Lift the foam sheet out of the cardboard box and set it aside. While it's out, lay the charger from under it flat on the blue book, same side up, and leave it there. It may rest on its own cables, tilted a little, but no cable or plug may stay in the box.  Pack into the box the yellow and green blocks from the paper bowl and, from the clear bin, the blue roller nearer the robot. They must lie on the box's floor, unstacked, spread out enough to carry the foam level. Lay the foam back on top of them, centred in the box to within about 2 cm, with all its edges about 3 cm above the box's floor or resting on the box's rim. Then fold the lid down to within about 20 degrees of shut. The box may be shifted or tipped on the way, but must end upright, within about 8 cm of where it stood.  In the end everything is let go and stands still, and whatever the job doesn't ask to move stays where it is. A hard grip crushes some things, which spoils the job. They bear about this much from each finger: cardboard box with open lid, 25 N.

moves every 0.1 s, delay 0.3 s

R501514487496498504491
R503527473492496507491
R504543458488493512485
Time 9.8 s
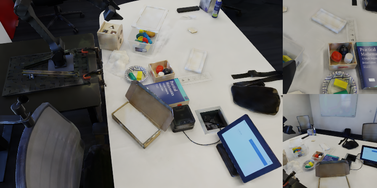C552 R474650490575564517523499403086

R504550451486492514489
R504554446484492516480
R504554446484492516491
R504553446485491515478
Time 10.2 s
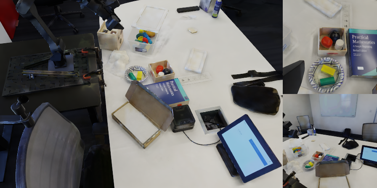C552 R475659480568572514527493404069

R504553446485491515493
R504554445485492516479
R505553444484492515493
R505551445485492515480
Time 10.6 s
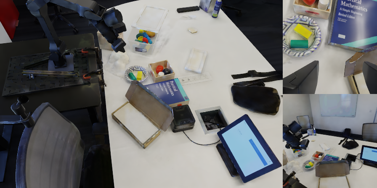C552 R476680459549587505542481411042

R504550447485492515494
R503540457488494512486
R503531466491495509500
R503515483495497504500
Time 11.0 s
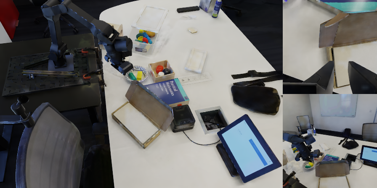C552 R478704434527596489559475423007

R501505494
hold
hold
hold
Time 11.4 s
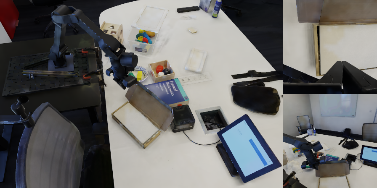C552 R478715423517597481567474430000

hold
R498516495
R497531489
R495549484
R494557483
R494556483
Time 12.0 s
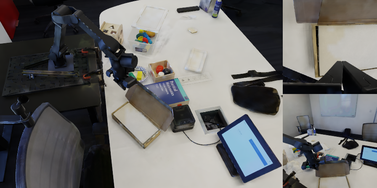C552 R478718422518596480566473430000

R495551484500499501500
R497537490
R498526496
R499518499
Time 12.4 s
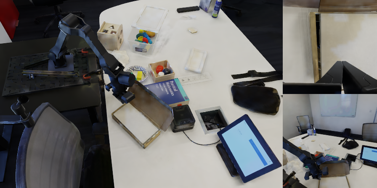C552 R476737416518596481566474430000

R500516499
R501509500
R500503501
R505501496
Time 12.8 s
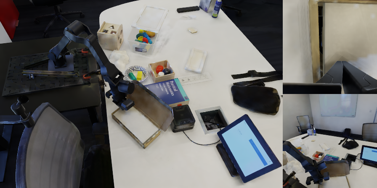C552 R475749414518597481567474431000

R509501490
R511501488
R511502488
R511501488
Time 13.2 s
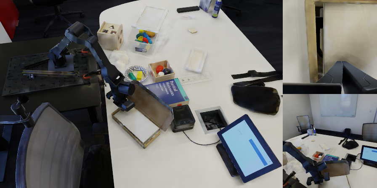C552 R476750412518596481567474430000

R511501488
R511502489
R511502488
R511502488
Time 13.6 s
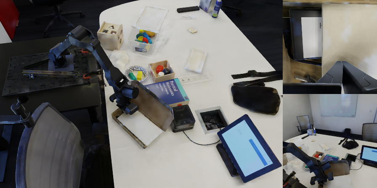C552 R481750407518596481567473430000

R511501488
R506503494
R501503498
R497493501499500499514
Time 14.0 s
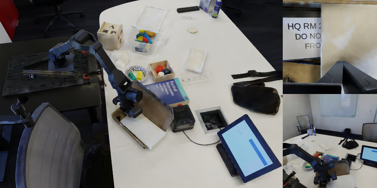C552 R486750402518596481567474430000

R496484502498500498506
R491484505495500495509
R489487506492500492500
R483489509487500488522
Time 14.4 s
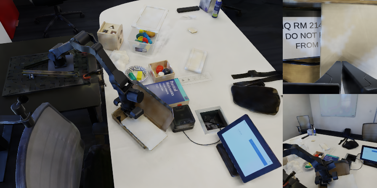C552 R486749402519596480567473430005

R478488512484500486513
R479488512485500486519
R481489510487500488509
R490493505493500493507
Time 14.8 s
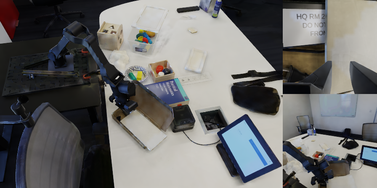C552 R482744404528591471563459434017

R496498502497500498500
hold
hold
hold
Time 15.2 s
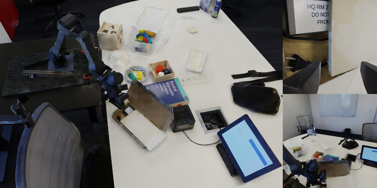C552 R475739407543579455555438444038

hold
R506512492
R512523485
R515528482
R515526483500499500500
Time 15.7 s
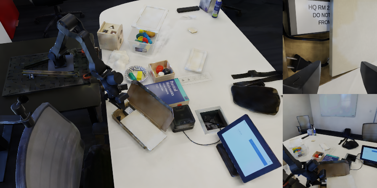C552 R476740407543579455555438444038

R512521487
R510516490
R505509496500499499495
R500505501500499500495
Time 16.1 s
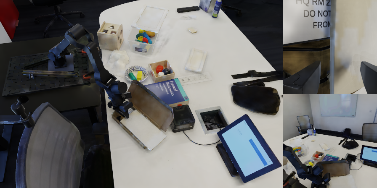C552 R480750401542579455555438444038

R498503503500500500494
R498503503
R499503502501500501495
R499503502501500501492
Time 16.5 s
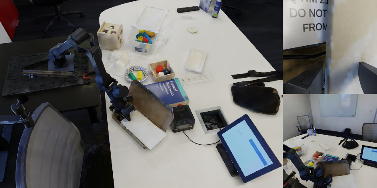C552 R482753399544578455555437444031

R498503501500500501495
R499503502500500501492
R499503502501500501492
R498503501501500500495
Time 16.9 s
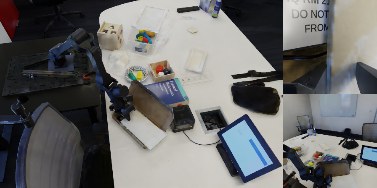C552 R482753399544578455555437445023

R499502501500499500492
R498503501500500501495
R500502501500500501495
R500502501501500500493
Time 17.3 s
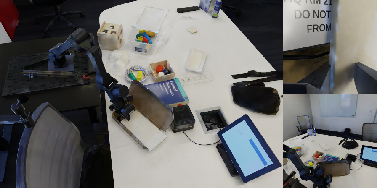C552 R482753399544578455555437444019

R499502501501500500495
R499502501500500501495
R499502501500500501506
R499502501
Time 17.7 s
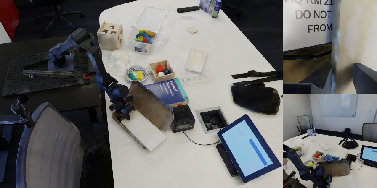C552 R482753399544578455555437445017

R499502501
hold
R499502501
R499502501
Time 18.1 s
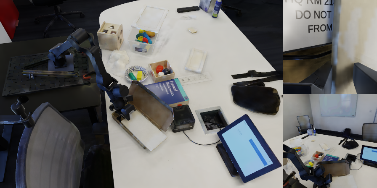C552 R482753399543578455555437445016

R499502501
R499502501
R499502501
R499502501
R499490501
R499478501
R503468496
R506464490
R508470481
R507476474
R504485466
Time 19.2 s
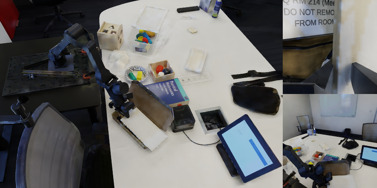C552 R482745398542579456556439444015

R503490460499499500500
R495497455499497500500
R489503456499496500500
R478512461500494501500
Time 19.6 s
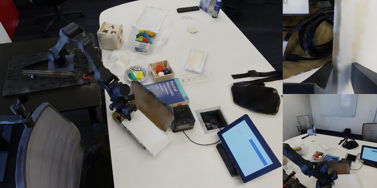C552 R485737389542579456555439443015

R472516464500492501500
R465521465500490502500
R461523464500489502500
R463522467500489501500
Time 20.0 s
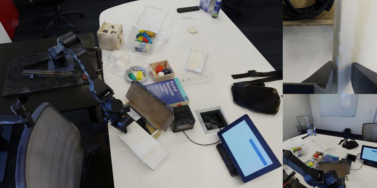C552 R479740371545579459559439447015

R467520471500490501500
R473520483499494501500
R476522493499496501500
R480523500
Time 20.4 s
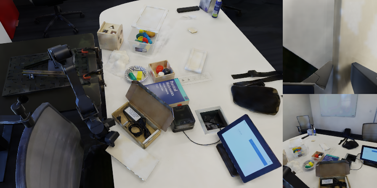C552 R465748359549581466566441454015

R483522503
R490519503
R496517501
R500509500
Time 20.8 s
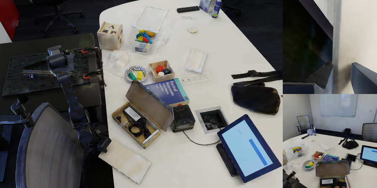C552 R455758355550581470569441459015

R500503500
R499503502501500501519
R499503502501500501519
R500503502501500500510
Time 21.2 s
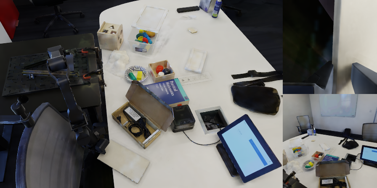C552 R453762355552580469568440459015

hold
hold
hold
hold
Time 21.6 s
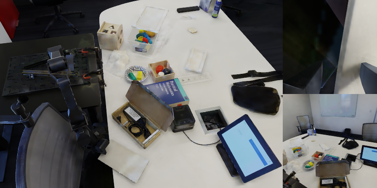C552 R452763356550581470569441458034

hold
hold
hold
hold
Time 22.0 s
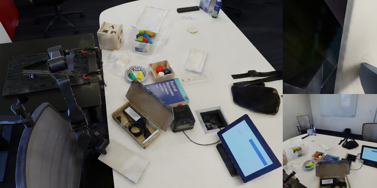C552 R453763356551581470569441458034

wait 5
R494491503
R489482506
R493475504
R500472501
R508464501501502500500
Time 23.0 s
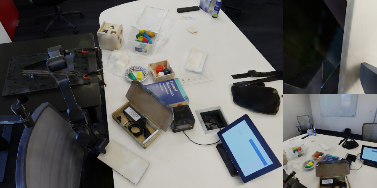C552 R452761357551581470569441458034

R511458501503503501500
R515461508509508501500
R516468513514514501500
R516478517517517500500
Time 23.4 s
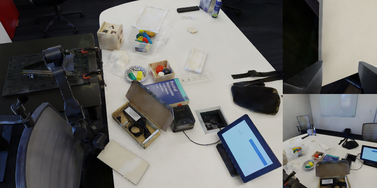C552 R451751357551581470569441458034

R514483517517516500500
R515485520520519501500
R518483524522522501500
R519483526524523502500
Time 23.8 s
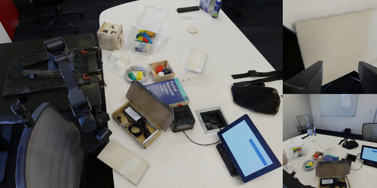C552 R458737362544587477560453435034

R518484526524523501500
R517485524522523501500
R517489525521522501500
R517492526519522501500
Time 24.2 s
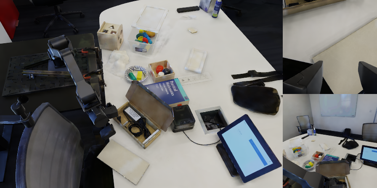C552 R464731370537592490540474412034

R517495528518523501500
R518501530517525501505
R518505531515525501505
R517512534512527501509
